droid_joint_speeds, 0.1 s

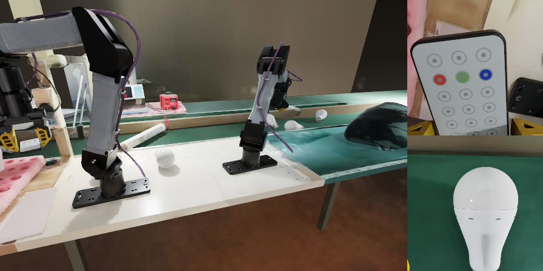R joints -50 121 90 -24 -15 -41, 372 -612 76, 55 -27 -79, -15 -96 22, 89. L joints 70 73 66 -83 0 55, 64 412 157, 0 0 -100, 26 -97 0, 44. Camera -526 150 366, 87 -33 -37, -35 -94 0

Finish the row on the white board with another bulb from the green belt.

[-0.01, 0.02, 0.01, 0.00, -0.02, -0.01, 0.04, 0.00, 0.00, 0.00, 0.00, 0.00, 0.00, 0.57]
